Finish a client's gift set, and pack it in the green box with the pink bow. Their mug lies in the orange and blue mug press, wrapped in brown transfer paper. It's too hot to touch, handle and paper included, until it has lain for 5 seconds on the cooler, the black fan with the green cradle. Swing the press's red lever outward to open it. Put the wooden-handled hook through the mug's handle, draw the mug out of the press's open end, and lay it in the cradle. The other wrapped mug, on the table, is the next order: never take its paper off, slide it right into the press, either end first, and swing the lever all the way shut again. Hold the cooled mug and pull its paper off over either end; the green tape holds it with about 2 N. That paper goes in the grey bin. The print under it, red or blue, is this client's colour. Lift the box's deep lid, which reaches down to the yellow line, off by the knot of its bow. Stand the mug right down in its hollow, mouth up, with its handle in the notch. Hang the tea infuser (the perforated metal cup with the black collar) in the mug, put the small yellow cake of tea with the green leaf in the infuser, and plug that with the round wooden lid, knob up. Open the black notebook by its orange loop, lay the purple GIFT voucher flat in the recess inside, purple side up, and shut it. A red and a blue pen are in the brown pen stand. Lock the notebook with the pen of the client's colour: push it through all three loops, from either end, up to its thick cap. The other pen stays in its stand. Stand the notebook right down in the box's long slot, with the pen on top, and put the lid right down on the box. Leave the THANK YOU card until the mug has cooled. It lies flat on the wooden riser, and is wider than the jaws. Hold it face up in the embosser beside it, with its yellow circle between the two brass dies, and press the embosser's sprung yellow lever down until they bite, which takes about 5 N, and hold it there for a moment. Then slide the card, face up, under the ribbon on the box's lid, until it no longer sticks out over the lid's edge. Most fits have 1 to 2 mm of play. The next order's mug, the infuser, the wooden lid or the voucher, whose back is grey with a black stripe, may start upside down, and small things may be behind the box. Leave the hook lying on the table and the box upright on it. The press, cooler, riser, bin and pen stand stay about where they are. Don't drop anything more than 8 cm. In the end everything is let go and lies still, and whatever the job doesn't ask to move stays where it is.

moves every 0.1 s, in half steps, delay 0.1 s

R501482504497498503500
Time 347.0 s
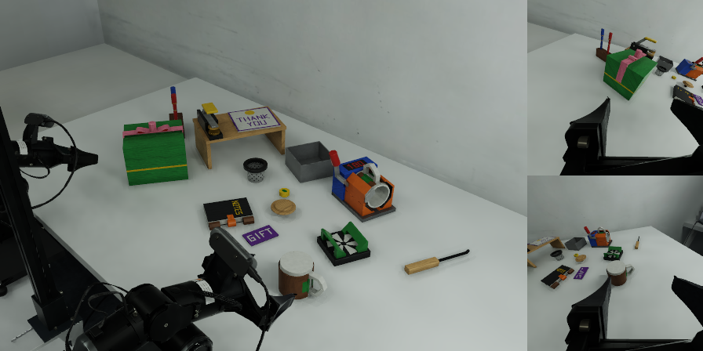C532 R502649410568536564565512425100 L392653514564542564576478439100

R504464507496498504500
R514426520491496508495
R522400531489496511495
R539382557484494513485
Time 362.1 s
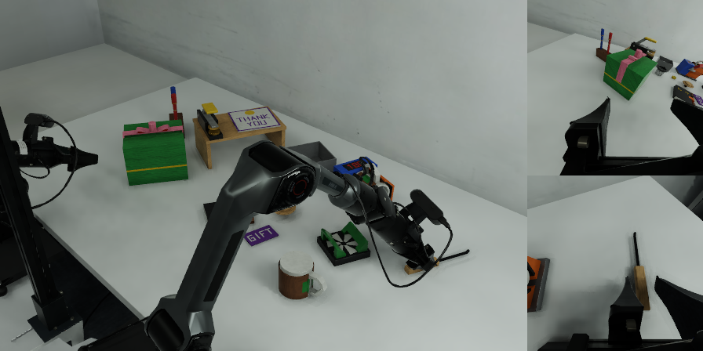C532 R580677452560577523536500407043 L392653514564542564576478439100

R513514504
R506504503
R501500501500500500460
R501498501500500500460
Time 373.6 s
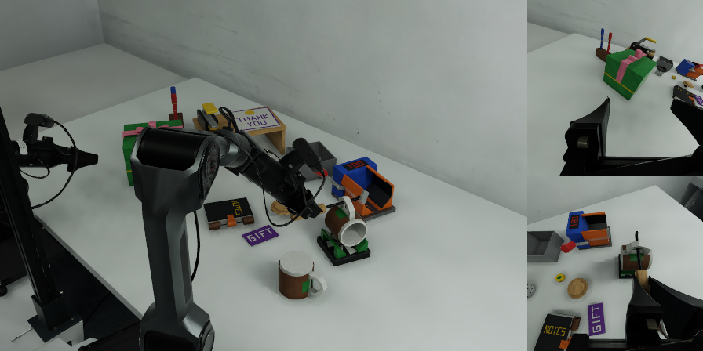C532 R524652460561575526537502407018 L392653514564542564576478439100

R501528499491500517490
R500522503493500515490
R489520500494500511490
R479518496497500508490
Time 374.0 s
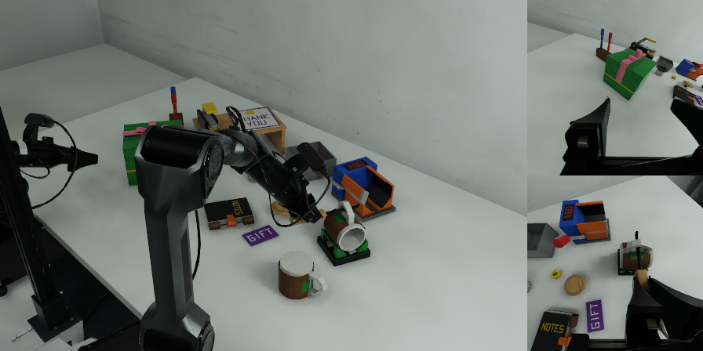C532 R524655460556579524537501407018 L392653514564542564576478439100

R469516488
R461514483
R458512480
R461510480
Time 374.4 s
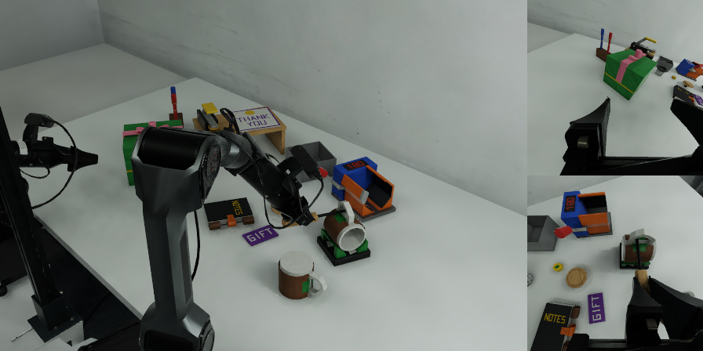C532 R519656459554580524538502408018 L392653514564542564576478439100

R459508475
R458506474496504501490
R452506471496504501490
R447506468496504501490
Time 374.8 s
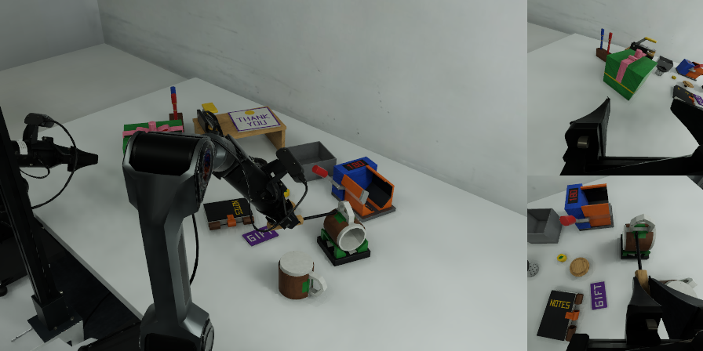C532 R512656457553581525538503408018 L392653514564542564576478439100

R465500467493502499490
R485494464492500497490
R516486459487496496490
R539480451483492494490
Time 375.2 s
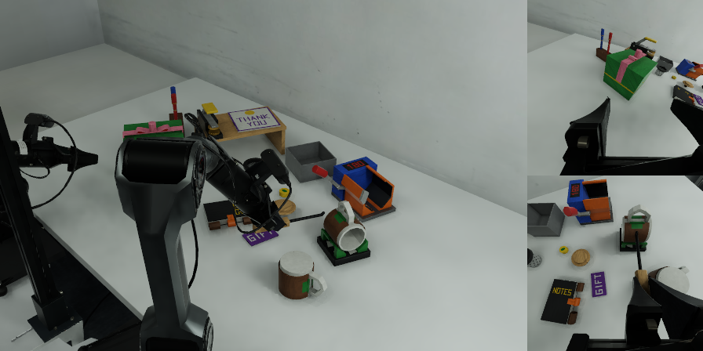C532 R506655453554580525539502408018 L392653514564542564576478439100

R559480437480488500490
R567482426482484504490
R559494429491482514490
R547504440501480518490
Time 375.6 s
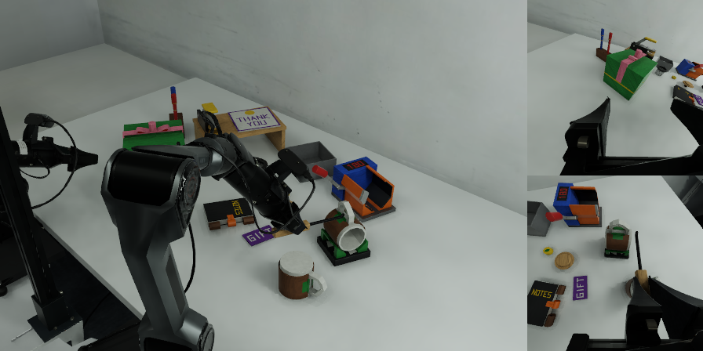C532 R516650443554582521544494411018 L392653514564542564576478439100

R539516457517482517490
R534522469525484514490
R544530474531494506490
R555532471533502496490
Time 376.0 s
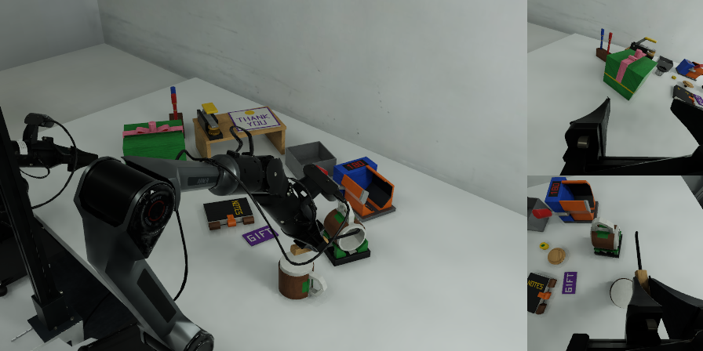C532 R523652434544584532552505415018 L392653514564542564576478439100

R567546448523514486490
R574558427512522480490
R565570412497528480490
R553580403486528483490
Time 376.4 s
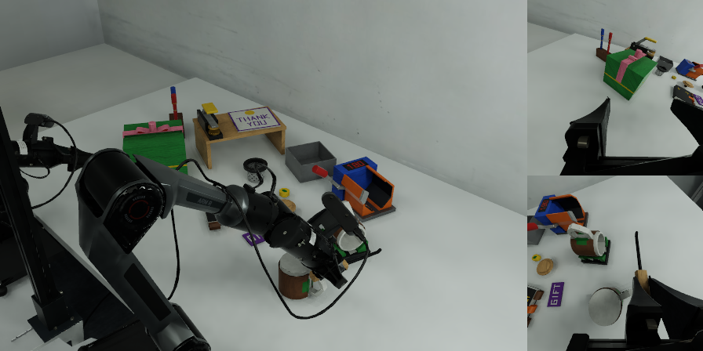C532 R533660425551577538547512412018 L392653514564542564576478439100

R536574420485522490490
R526564438485516493490
R516550465490512496490
R510542479494508497490
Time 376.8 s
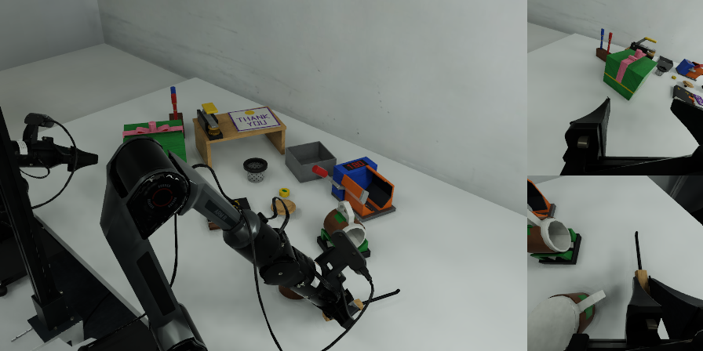C532 R538671413558577527538503408018 L392653514564542564576478439100

R506536489497506500490
R504536493
R503532494
R501528496
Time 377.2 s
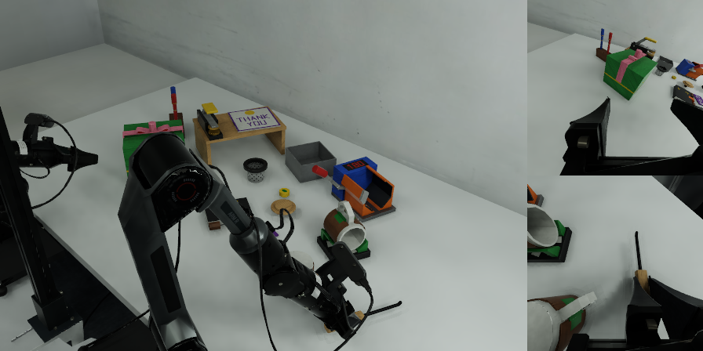C532 R538676412559577524537501407018 L392653514564542564576478439100

R501524496
R501522496
R501522496
R500522494
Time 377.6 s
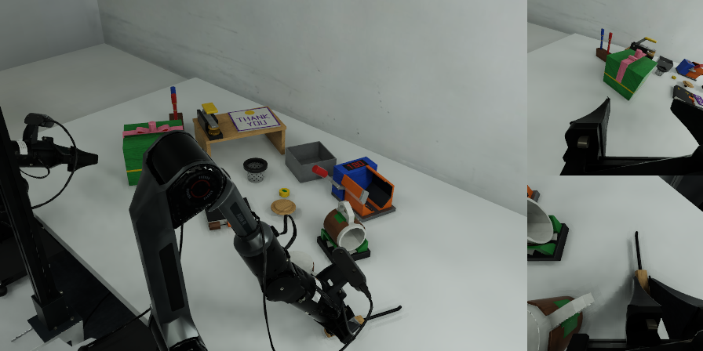C532 R539678412560577524537501407018 L392653514564542564576478439100

R500518494
R500512494
R499512493
R499512493
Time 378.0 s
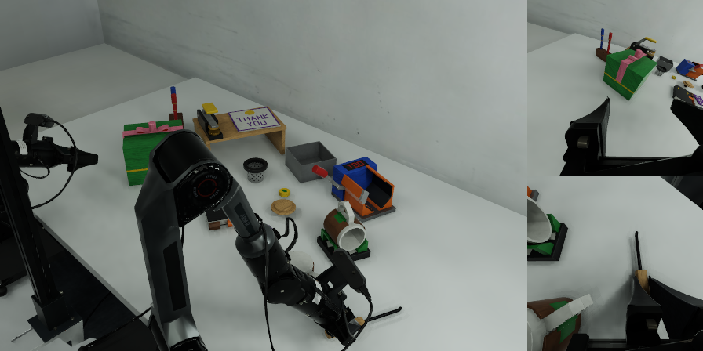C532 R539679412560576524537501407018 L392653514564542564576478439100

R499512493
R497512494
R496512493
R494512494
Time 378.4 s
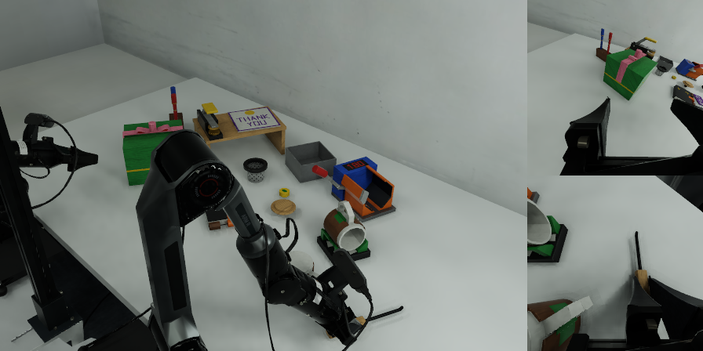C532 R539679412561575525537501407018 L392653514564542564576478439100

R494512494
R494510494
R494510494
R493510496
R493510496
R493510496499500504520 L503494500500502508500
R493510496499500504520 L503486500498506516500
